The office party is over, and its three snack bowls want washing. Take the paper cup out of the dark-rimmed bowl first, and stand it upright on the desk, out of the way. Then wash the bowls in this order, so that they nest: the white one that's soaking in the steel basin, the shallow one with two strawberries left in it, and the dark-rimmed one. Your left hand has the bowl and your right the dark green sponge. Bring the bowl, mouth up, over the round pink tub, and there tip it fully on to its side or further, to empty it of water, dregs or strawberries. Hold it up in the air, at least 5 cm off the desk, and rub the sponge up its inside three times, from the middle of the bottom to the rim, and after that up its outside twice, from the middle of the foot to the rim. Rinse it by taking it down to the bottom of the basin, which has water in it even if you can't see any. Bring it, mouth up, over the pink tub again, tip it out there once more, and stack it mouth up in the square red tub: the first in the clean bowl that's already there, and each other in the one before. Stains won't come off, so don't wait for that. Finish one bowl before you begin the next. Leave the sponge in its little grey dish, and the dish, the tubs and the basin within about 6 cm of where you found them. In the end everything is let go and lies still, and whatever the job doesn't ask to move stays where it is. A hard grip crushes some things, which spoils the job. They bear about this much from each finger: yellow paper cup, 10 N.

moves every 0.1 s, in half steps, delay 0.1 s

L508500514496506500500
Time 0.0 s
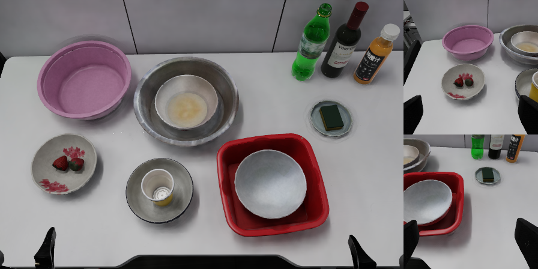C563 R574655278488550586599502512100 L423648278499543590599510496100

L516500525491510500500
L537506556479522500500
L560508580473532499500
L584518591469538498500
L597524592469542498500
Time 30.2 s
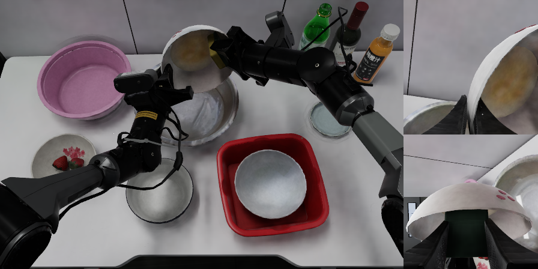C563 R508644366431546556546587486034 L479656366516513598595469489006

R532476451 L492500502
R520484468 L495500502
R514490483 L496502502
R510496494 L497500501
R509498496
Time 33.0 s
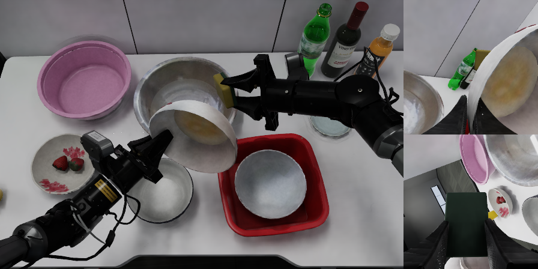C563 R508643341414538532521586453034 L482650324567498574562446443006

R448506462482480524490 L498502496
R461490455492488514490 L498504499
R467492449495490509490 L498504499
R476490461497492505490 L498504499
R481486480498494503490
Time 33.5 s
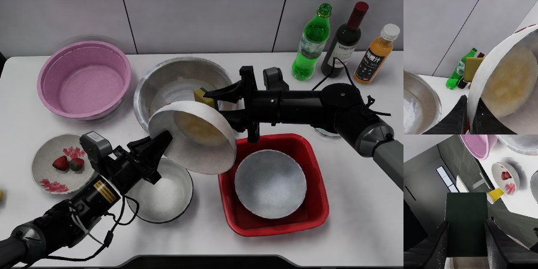C563 R500645335407530521515583446034 L482650323568498574560445443006

R479468500504494500490
R475448511508492498490
R471438511531486490490
R469444503547478483490 L500504500
R464450491559472476490 L500504500
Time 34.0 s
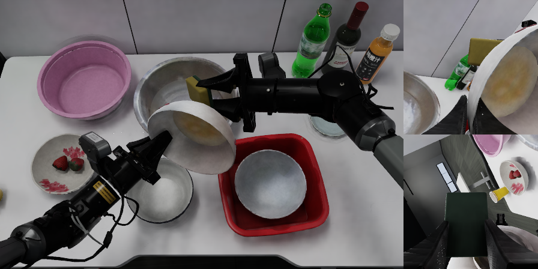C563 R498636337407530521518588457034 L482649323568497573560444442006

R460450482568468474490 L500506500
R458450469570466473490 L500506500
R460454466572466474490 L502504501
R460458457570468473490
R460458450573468472490
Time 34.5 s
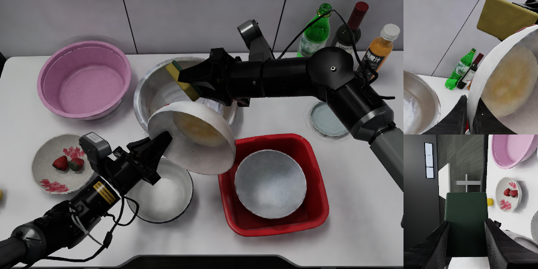C563 R491625335409536519538592507034 L482650323568497573560444443006

R462458442570470473490
R460458433567470476490
R462464437547476483490
R467468445526484490490
R478470478509492496490 L499496502
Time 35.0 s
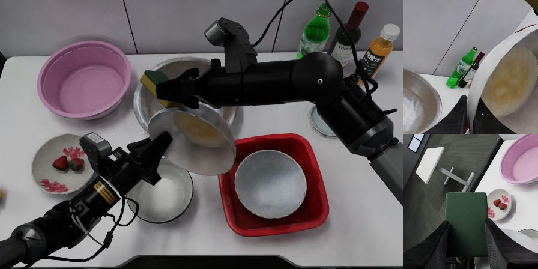C563 R484616325411542520546573551034 L482651323568499574561445443006

R489470507 L499494502
R508486551476506505490 L499494502
R526510584455514511490 L500494500
R539544593431522516490 L500496500
R543562582418526523490 L500496500
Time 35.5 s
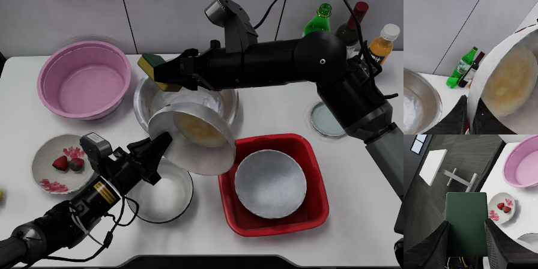C563 R485612332411540519545579542034 L482651323568499574561444443006

R541572562414528527490 L500496500
R540582548413528529490 L500496500
R538592531410526529490
R537596521410528529490
R534602496421524526490
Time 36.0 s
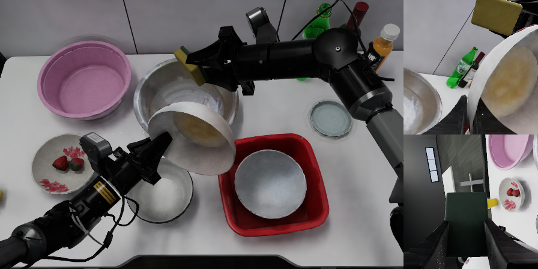C563 R496628343408534518531593482034 L482651323568499574560444443006

R532608479432522523490
R516578459459514516490
R501542445481508510490
R488506447497502505490
R481492452
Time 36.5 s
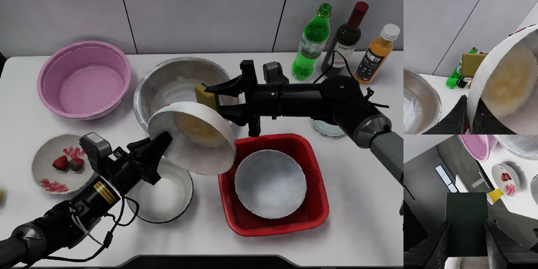C563 R501646337407530520515583446034 L482650323568498574560444443006

R482484471
R485482487
R480466503505494498490
R474446513511490497490
R470438508534482489490
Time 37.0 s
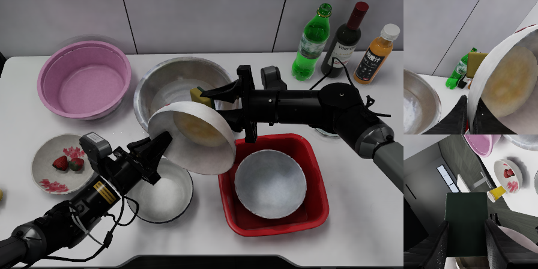C563 R499641335407529522515585449034 L482650323568498574560444443006

R466444499549476482490
R460450485561470477490
R458450476568466474490
R459452467570466473490
R462456462571466471490
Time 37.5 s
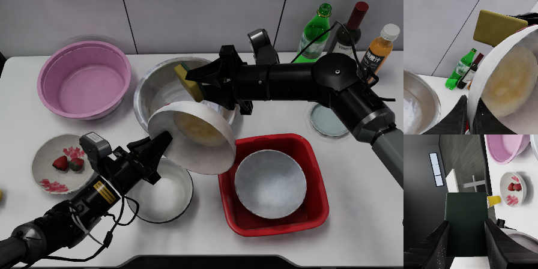C563 R494628336408533520531594487034 L482650323568497574560444443006

R460460452571466471490
R461458448573468472490
R461458439569470475490
R459458431564472476490
R464464438541478484490
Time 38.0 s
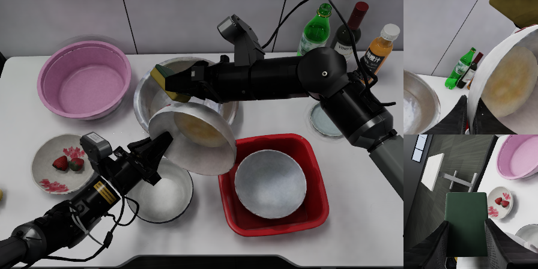C563 R487619329411540521546580540034 L482650323568498573560444442006

R469472448522484489490
R480484470507492495490
R491494483
R494496490
R496496491
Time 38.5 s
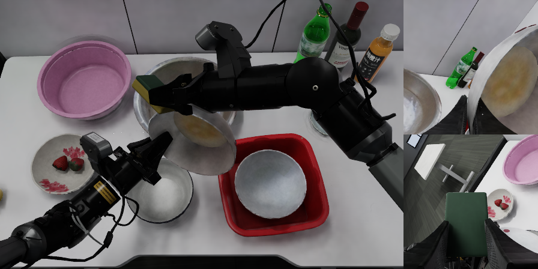C563 R483615323412542520546571554034 L482650323568498573560444443006

R496496491
R496496491
R497496494
R498498496
hold
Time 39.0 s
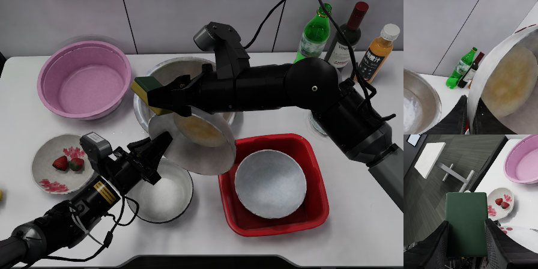C563 R482614322412543519546571554034 L482650323568498573560444443006

hold
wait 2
R499486506 L498506508494496503495
R496474511 L496514516487492507495
R501462523496502502490 L490532538471484511495
R507464532490504501490 L486544554459478516495
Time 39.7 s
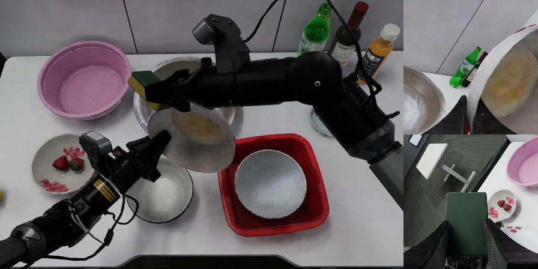C563 R482610322411542519545570555034 L481652325565503576563443447006

R541490530477514501490 L486554561447474516495
R575514526466524499490 L487558559441472515495
R605540518457534503490 L491560557438472513495
R621552509453538506490 L492562555434472511495
R627556503452544512490 L495560550432474510495
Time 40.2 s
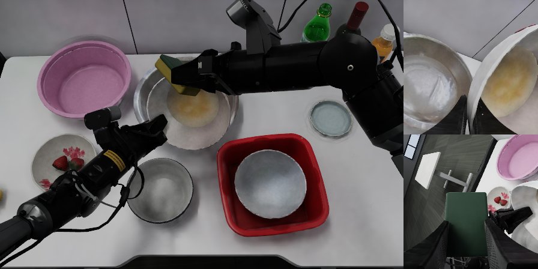C563 R494609326414545523550579535034 L477661337548536580576437484006

R629554504454548516490 L496556548433474508495
R627552503458552518490 L496552548433474506495
R625550506461554520490 L497548546434474504495
R624550508464556523490 L497546549434476499495
R622550507466558524490 L500544548433476497495
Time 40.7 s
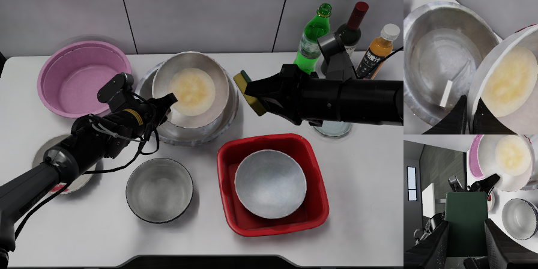C563 R522620324420546538547588492034 L477670349532571563576441528006

R620548508469560526490 L501546547436480496495
R618546507472560525490 L501550542438484495495
R616546506475560527490 L500576528452492496495
R614548505477560528490 L499598513464496498495
R610544505479560529490 L500618500479502500495
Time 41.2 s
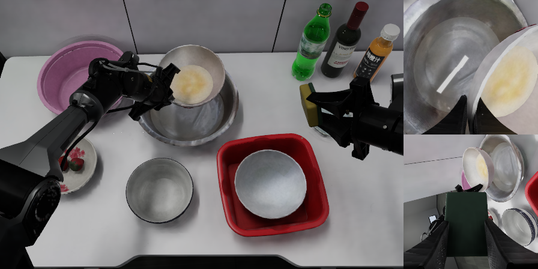C563 R546629324433544560523589459034 L478681360528588537565454560006

R605542504480558528490 L498628495489504503495
R581534502485544522490 L499606493496506502495
R561526502490534517490 L498586492498506503495
R533516503495520513490 L497552489498508503495
R517510503498512508490 L499528490498508503495
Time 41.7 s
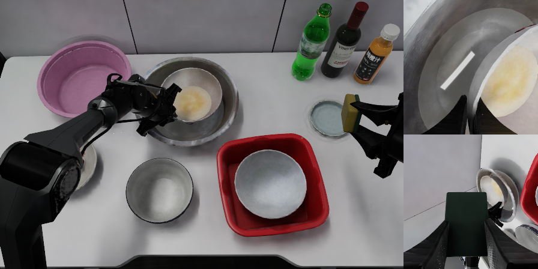C563 R563636324448543574496585447034 L478702361528590533563457564006

R508508502497506505490 L500514488498508503495
R508508502498504503490 L496516486495508504495
R506508501498504503490 L497506485495508504495
R506508501 L497494485494508503495
R503506502 L498454483494508503495
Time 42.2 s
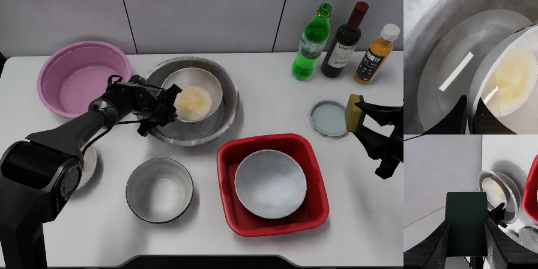C563 R564636324450543575493585447034 L478702362529590534563456564006

R503504502 L498412483494508503495
L495370484496508502495
L491346488498506503495
L460370489497498505495
L430402490494490506495
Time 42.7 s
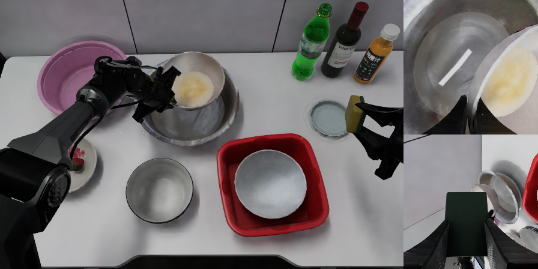C563 R565637324450542575491584447034 L479682362530590533563456563006

L382450498492480507495
L352480506491474508495
L337496511492470507495
L335504508492468507495
L338508507493470505495
